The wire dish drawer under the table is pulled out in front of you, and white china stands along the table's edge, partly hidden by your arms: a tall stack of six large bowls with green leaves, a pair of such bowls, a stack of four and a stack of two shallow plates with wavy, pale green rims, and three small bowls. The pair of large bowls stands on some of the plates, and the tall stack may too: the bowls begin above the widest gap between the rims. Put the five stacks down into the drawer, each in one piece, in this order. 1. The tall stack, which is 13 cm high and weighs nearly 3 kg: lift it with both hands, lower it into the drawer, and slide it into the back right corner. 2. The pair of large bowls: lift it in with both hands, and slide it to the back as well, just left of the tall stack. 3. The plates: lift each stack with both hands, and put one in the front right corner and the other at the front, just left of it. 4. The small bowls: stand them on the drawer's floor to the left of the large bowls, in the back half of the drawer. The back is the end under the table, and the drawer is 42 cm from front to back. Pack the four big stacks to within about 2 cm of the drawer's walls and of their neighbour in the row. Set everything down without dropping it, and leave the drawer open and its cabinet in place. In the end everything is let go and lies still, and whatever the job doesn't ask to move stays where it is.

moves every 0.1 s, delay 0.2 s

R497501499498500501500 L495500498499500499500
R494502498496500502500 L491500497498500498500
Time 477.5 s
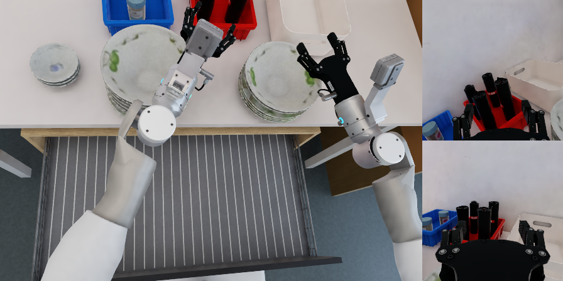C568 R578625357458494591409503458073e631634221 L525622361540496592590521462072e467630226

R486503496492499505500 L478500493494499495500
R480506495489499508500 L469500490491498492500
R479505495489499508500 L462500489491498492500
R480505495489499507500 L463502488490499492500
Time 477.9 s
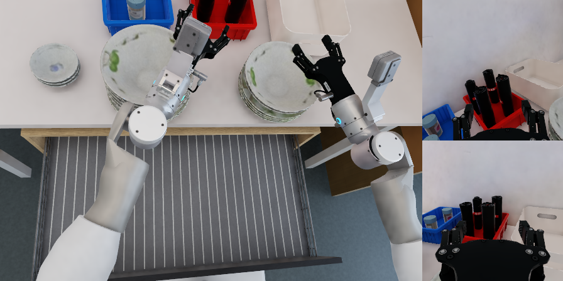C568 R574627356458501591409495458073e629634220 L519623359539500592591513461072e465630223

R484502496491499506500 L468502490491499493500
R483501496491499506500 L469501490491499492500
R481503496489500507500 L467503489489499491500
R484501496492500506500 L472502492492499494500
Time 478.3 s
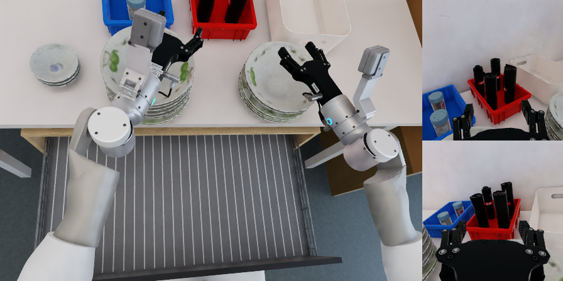C568 R567630354456511589411480459073e624636220 L506623355539508592592496461072e460628217

R483501496492499507500 L472502493491499493500
R480505495488499508500 L469505490488499490500
R486501497492500505500 L475502494492499494500
R486500498493500505500e492501506 L476503494492499494500
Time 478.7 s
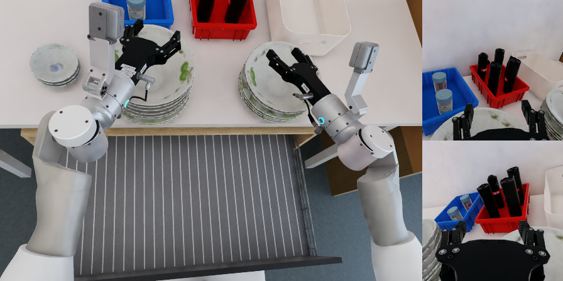C568 R560633352454520587414466462073e618637221 L495625351540516590591478464072e457627213

R481505496488499508500e490500508 L472505491488500490500
R475505495486498509500 L465507490486499490500
R476505495487499509500 L466508491486499490500
R477505495487500509500 L470508492485499489500
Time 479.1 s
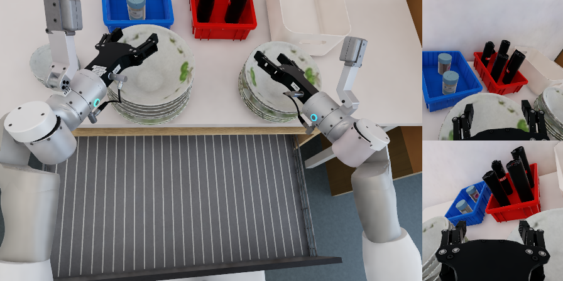C568 R553635350451529582418453468073e612638223 L485627347542525587587462469072e454625211

R477507495486499509500e487499511 L472508493485499489500
R477506496486499509500e491498514 L475508494486499490500
R479507496486499507500 L477510494486499490500
R476506495486499508500 L481510494486499489500
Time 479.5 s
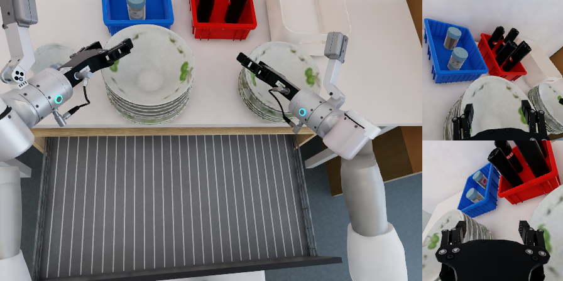C568 R544638347446538575426436479073e603637226 L475631343547536580579443479072e451623212

R476505495486499509500e484497510 L483510495486499489500e486489509
R477506495486499509500e490497512 L487511496485499489500e484487509
R478507496487499508500 L488517495484500491500
R477506495487499508500 L493516496486500491500
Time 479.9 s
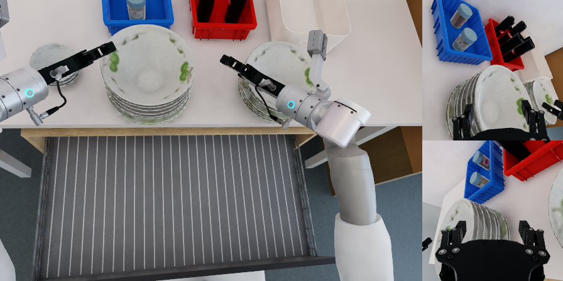C568 R534641344440546565434425492073e596636230 L468635341553544572568427494072e449621216

R480505496488500508500e498497512 L494512497488500491500
R486504498492500505500e506499511 L497508499491500493500e484485505
R490505498493499503500 L495509498492500496500e481482502
R490504498494499503500 L496510497492500497500
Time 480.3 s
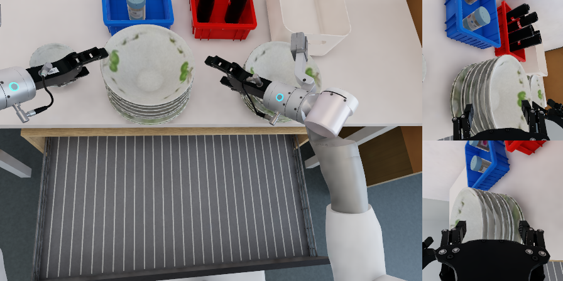C568 R526643342433549556443418506073e593635234 L466640339560549563558419508072e446619220

R491502499495500503500e508499509 L496508498493500497500
R492502499495500503500e515500510 L498506499495500497500e487485502
R495504499496499501500 L498505499495500497500e483481501
R497502499 L497506498496500499500
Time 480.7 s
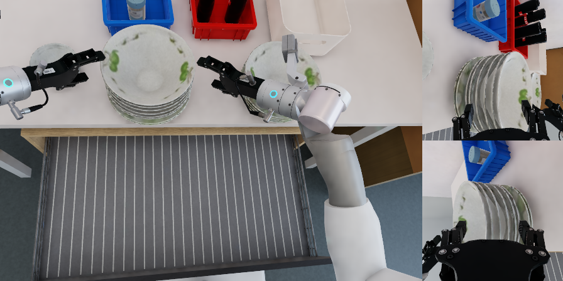C568 R521644341431551551448416513073e594634236 L465643338563551559553416516072e441614222

R496501499498500501500e513500508 L497505498497500498500
R493501499497500502500e516499510 L498505498496500497500e490486503
R497504500 L498504499496500498500e487482502
R499502500 L497503499
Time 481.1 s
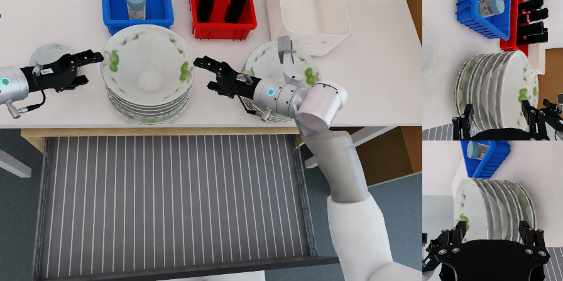C568 R519645340429551549450415516073e597634239 L465645337565551556549415520072e437609222

Re506499504
Re506499504
hold
hold
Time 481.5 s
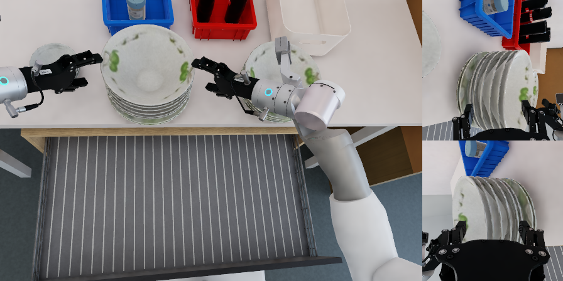C568 R519646340429552548450415517073e600634241 L464646337566552554549416522072e435605223

hold
R497504501 L502505502
R495509503 L505509504
R492518505e513497512 L510518507
R489524506e516495516 L513523509e501499509
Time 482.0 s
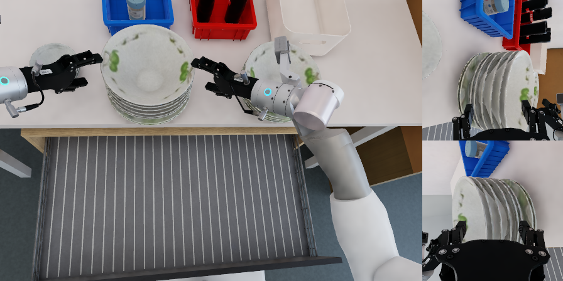C568 R518647341429551548450415516073e601634242 L464647337566552554549416522072e435605223

R491523507 L514519509e498495509
R490516506 L509516506
R490510507 L509510508
R490508506e507493517 L510508508
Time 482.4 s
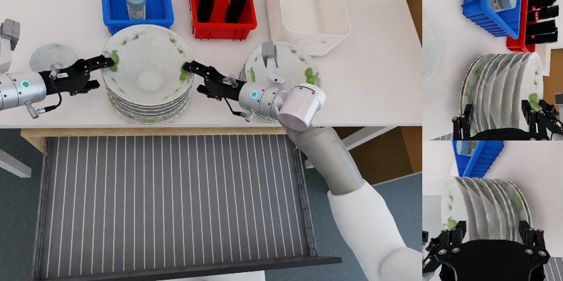C568 R514654343429551548450415517073e604633246 L469654341566552555548415522072e436606226

R492506505e511492518 L509506507e499497506
R496506505 L507504505e497494505
R498503503500499499472 L502504501501500501472
R500501501499500500472 L501501501501500500472
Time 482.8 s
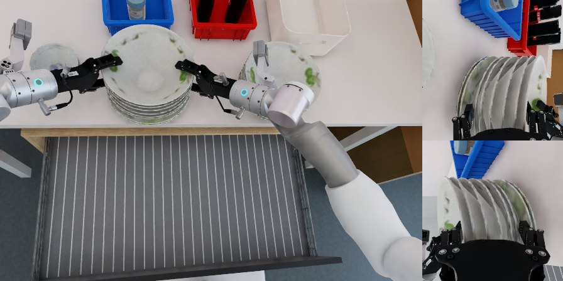C568 R510657345429551548450415517073e605631250 L472657344566552555548415522072e437607229

R500500500500500500480 L500500500500500500480
R500500500500500500480 L500500500500500500480
R500500500500500501480 L501500500500500500480
R500498500 L501498500
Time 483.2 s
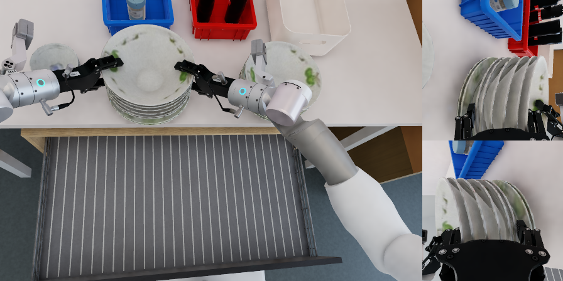C568 R510658346429552547449416516065e606630252 L473657344565552555549415521065e437606230

R500495500 L500496500
R499488500e509496508 L501489499
R499482500e511494511 L500482500
R499473502 L500474502e489484499
R499464505 L500465505502500498490e487481499
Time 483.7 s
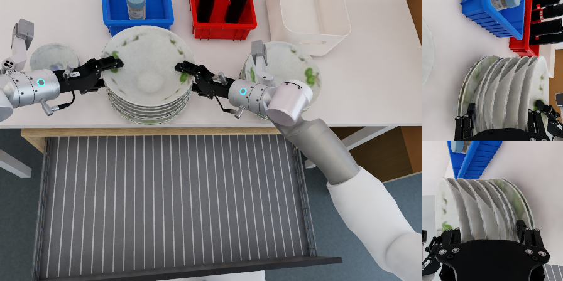C568 R510658345429553546449416518065e607629253 L473657343565554554550416523064e436605229

R498462507503501502490 L500462508503500498490
R498464507503501502490 L500464508504500498490
R498472505502501503490e508493512 L500471507504499499490
R498476505502501503490e510492512 L500475507504499499490
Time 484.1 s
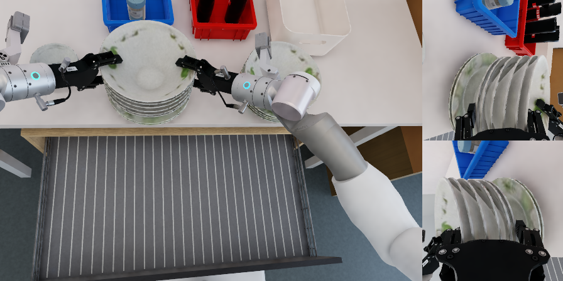C568 R511651344430555546447417518064e608628255 L473651342565555553550417524064e433600228

R498480506503500502490 L500480507504499498490
R497483505503500502490 L500483507503500498490
R498485505503500502490 L500485506503500498490
R498486505503500502490 L500485507503499498490
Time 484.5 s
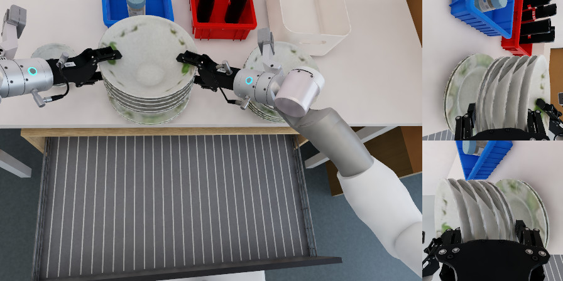C568 R511648345430555546448417519063e610627257 L473648342565555553551417524064e431599228

R498486505503500502490 L500485507503499498490
R498486504503500503490 L500485507503499498490
R498488503502500502490 L500487505503500498490
R498492502 L501490504
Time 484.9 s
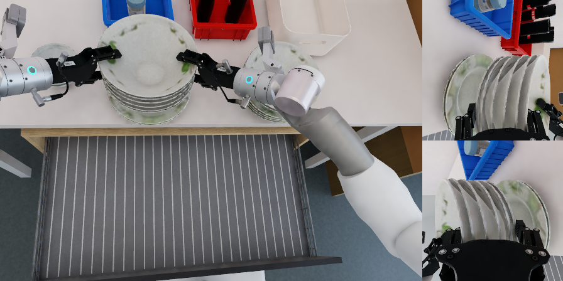C568 R511647345430554547448417518063e611626258 L473647342565554553550417524064e431599228

R499495501 L501494503
R499497500 L501497501
R499498499 L501498501
hold
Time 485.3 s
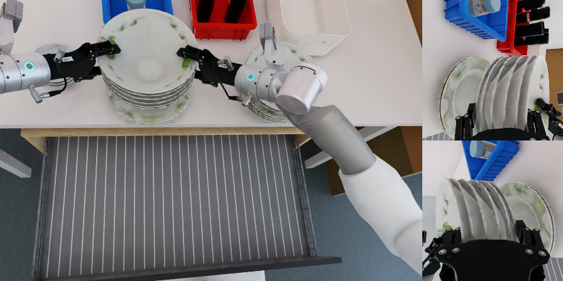C568 R511644346430553547448416517064e611626258 L472644343565553554550416522064e431598228

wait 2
R502500497 L503500497
R504500494 L506500495
R512501487 L514501488
R518502482 L520502482
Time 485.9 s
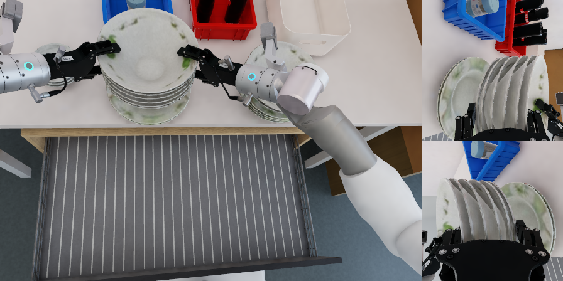C568 R511644346430553548449416517064e612626257 L473644343566552555549416522064e431598227

R523503477 L525503475
R525503474 L528503472
R521503478 L523503477
R521504478 L524504477
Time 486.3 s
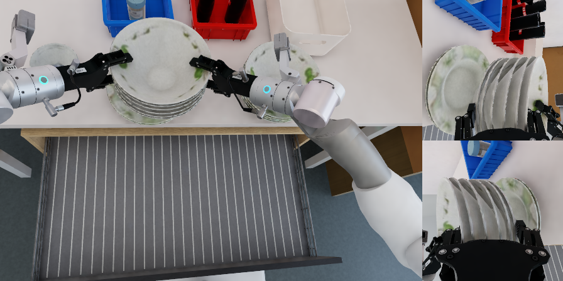C568 R519643339429552548449416517064e618629252 L480643337565551556548415521064e429596222

R524504476 L527503474e498499482
R523504477 L526504474e499501483
R523504476 L526504474
R526504475 L529504473
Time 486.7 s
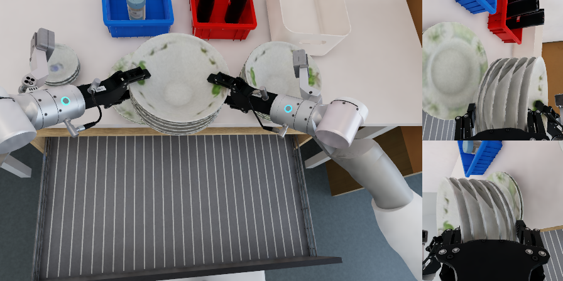C568 R528644330429552548449415517064e628630244 L489643329565551556549415521064e427594215

R523505477 L526505474
R523508477 L526507474
R525509475 L528509473e504508486
R523509477 L526510475e506511486
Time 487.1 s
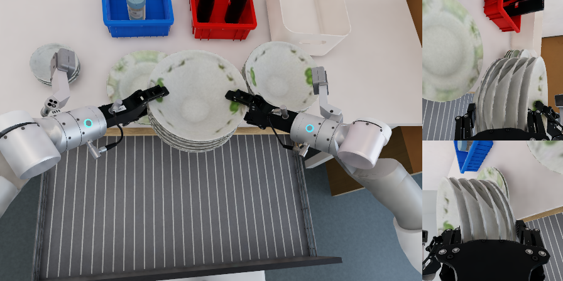C568 R537644322429552548449416517064e637629235 L499644321565551556548415522064e427593210

R523513478 L526513476
R525516478 L528516475
R523517479 L526517477
R522521480 L526521477
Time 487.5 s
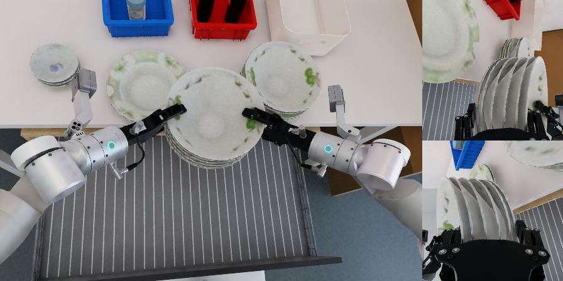C568 R546647314429552548450415517064e646626225 L508647313565551556549415521064e428595206

R523524480 L527524478
R521523482 L525523478
R520526483 L523526480
R521529484 L524529481
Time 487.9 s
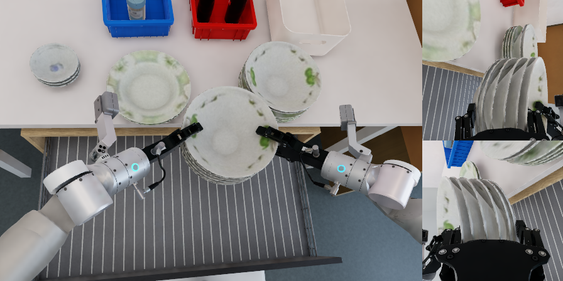C568 R555654308429552548450415517064e654621216 L517654306565551556549415521064e431600203

R519529485 L522529481
R517531487 L521530483
R517533488 L521532485
R516532488 L520531484
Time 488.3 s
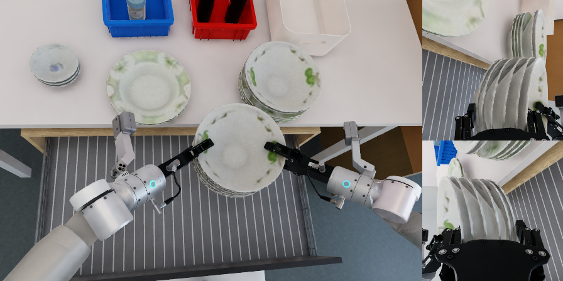C568 R562663303429552548449415516064e659616210 L524663302565551556549415521064e436607201

R516532489 L519531485
R517534489 L520533486
R515533489 L519532485e518517494
R516533489 L519532485e518516495
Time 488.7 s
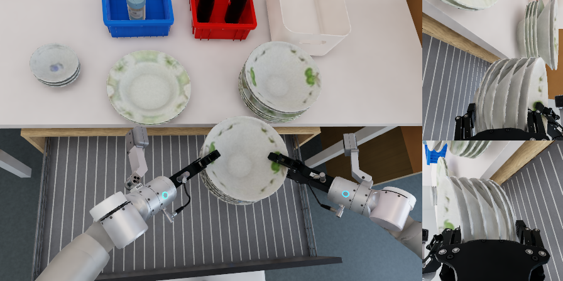C568 R568674300429551548450415516064e660614207 L529674299565551556548415521064e441613200

R517535489 L520533485
R515533489 L519531485
R516533491 L520531487
R518535492 L522533489
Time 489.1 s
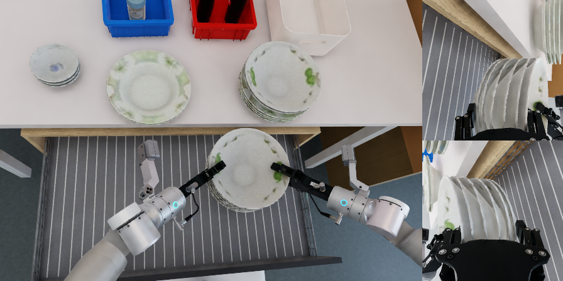C568 R574685297429551548449415516064e660614206 L535686296565551556548415521064e448619200

R517532493 L521530489
R516531497 L520529493
R516530501 L520528497
R512523500 L516521496
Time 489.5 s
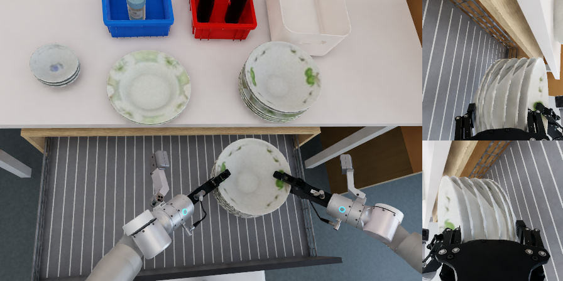C568 R579697295429552548449415517064e658616207 L541697294565551556548415522064e455624201

R507520502 L511518498
R504519505 L508517501
R503515503 L507513499
R503513502 L506510498
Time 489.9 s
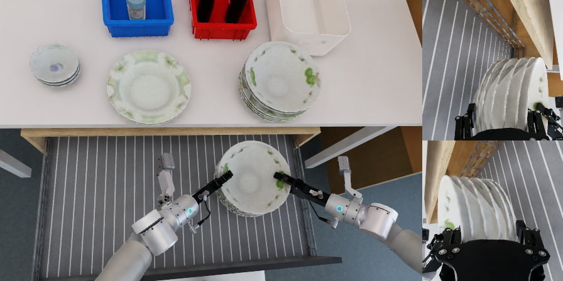C568 R582705297429552548449415517064e656619209 L544705296565551556548415522064e460628204

R503513503 L507510499
R503510502 L507508497
R503508502 L507506498
R503508502 L507506498
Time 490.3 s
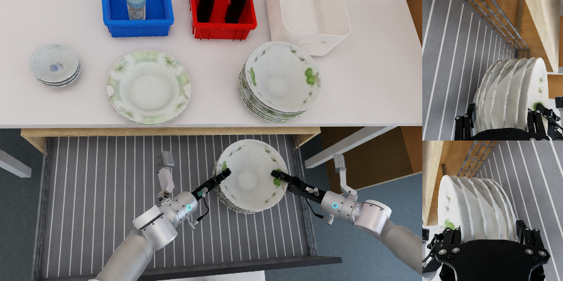C568 R582708299429552548450415517064e653621212 L543709298565552556548415522064e462629207

R503507501 L507505497
R503507501 L507504497
R503508502 L507506497
R503507501 L507505496
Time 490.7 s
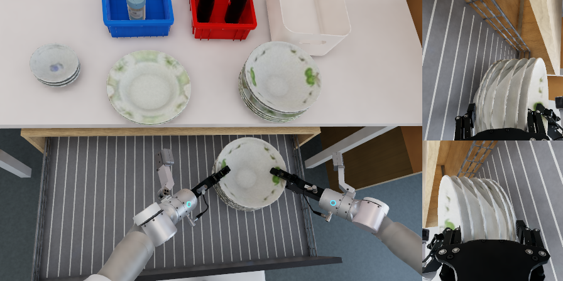C568 R582710301429552548449415517064e652622213 L543710300565551556548415522064e463630208

R503506500 L507504495
R504507500 L507504495
R504506499 L508503494
R504506497 L508503492
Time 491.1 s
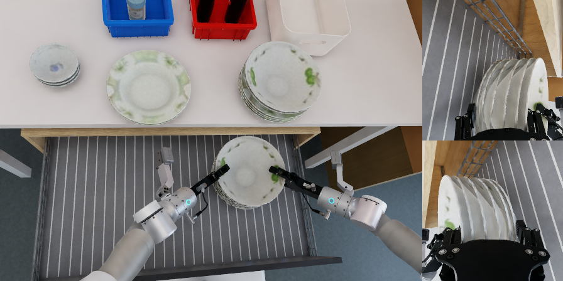C568 R582711303429551548450415516064e651623215 L543711302565551556548415522064e464630210

R504506495 L508503491
R504506495 L508503491
R504506495 L508503491
R504506495 L507503491
R503505496 L506503492
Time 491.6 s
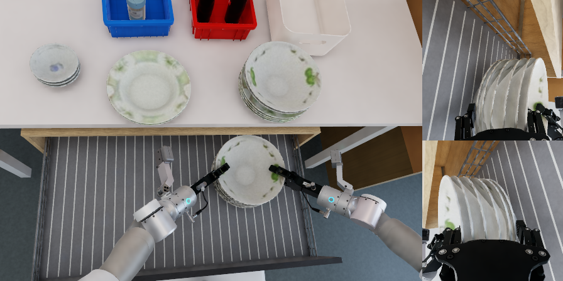C568 R582711303429551548450415516064e651624215 L543711303565551556548415522064e464630210

R503505496 L506503492
R502504496 L505503493
R502504497 L505503493
R501504497499500500514 L505503494499501500514
R501503497499500500509 L505503494499500500508
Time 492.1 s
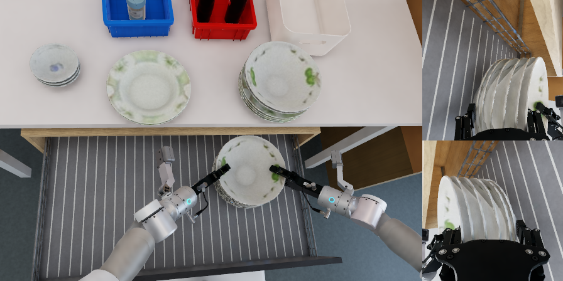C568 R582711303429551548450415516064e651623215 L544711302565551556549415521064e464631210

R501503498499500499507 L504503494499500500507
L500505493
L500504495
L500503496
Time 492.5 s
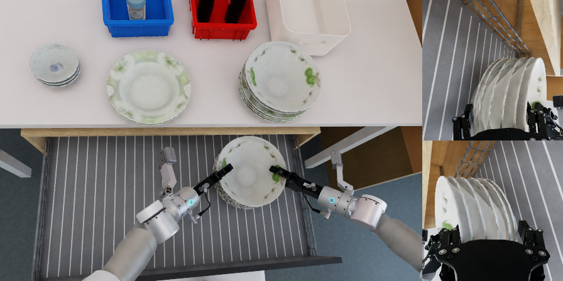C568 R583712303429552548450415517071e651623215 L545711302565551556548415521072e465631210

L499503498
R504497497 L495500497
R507494495 L492497495
R515487490 L485491491
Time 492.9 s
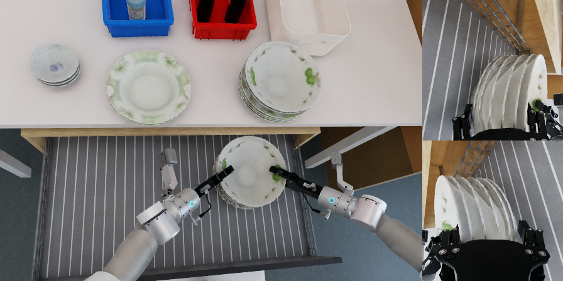C568 R583712302429552547449415517071e651623215 L546711300566551556548415521072e464630209

R519480487 L480486488
R520475491501499500500 L476481485500500501460
R516473496 L474480483500500501460
R513475503501498499500 L480489484498498501460
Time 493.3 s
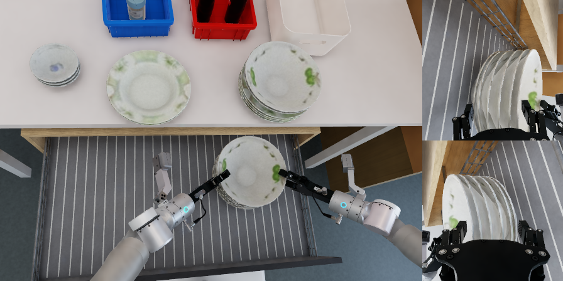C568 R588705299429552548450415517071e657618212 L541707296566551555548415521067e459628205

R511478506 L486499484496496502464
R510479509501498500500 L496512484494495504475
R510480509502497500500 L501522485493493505489
R511480509502497499500 L507526485492493504500
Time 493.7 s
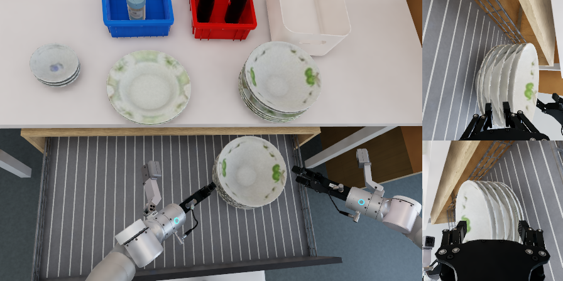C568 R593696300428552547449415515071e663611211 L535704289564554555549417526010e454623199

R511478511 L508528483491493504500
R510478511501498499500 L506527484491493504500
R510479509501498500500 L507527484491493504500
R511479510502498500500 L508528487492493504500
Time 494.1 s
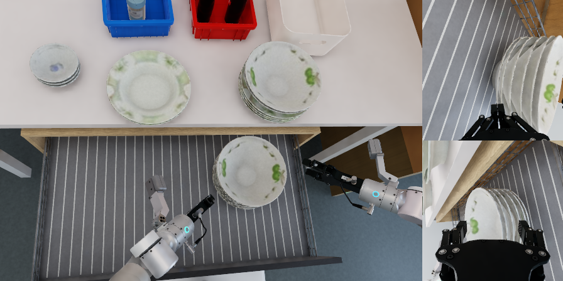C568 R597688303427551545448415512071e667607212 L538713283555564554550423540001e460626196

R510479510502498499500 L510528491493493503500
R510479510502498499500 L511523500495496502500
R510478510502498499500 L512518510498498502500
R510478510502498500500 L509509514
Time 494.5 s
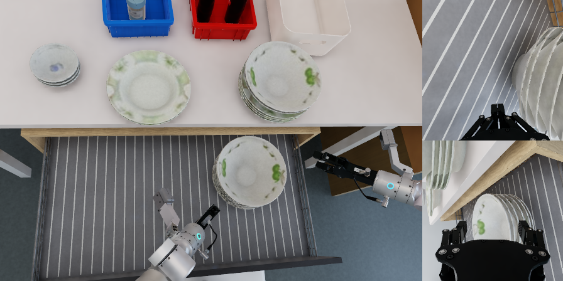C568 R601680306426551544448415509071e670602214 L543724278548572551549430552001e467629195

R510478510501497500500e504492503 L507504511
R509483509e503495502 L504502509
R508486509502499499500 L503502508
R505493505 L502501508
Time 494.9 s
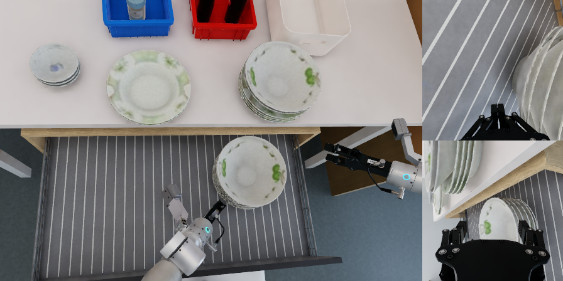C568 R604672309424550542448415506071e672598215 L547727282547572551549431553001e473632199

R502497502 L502501507
L504500508
L506498510500499500505
L508497513501499499505
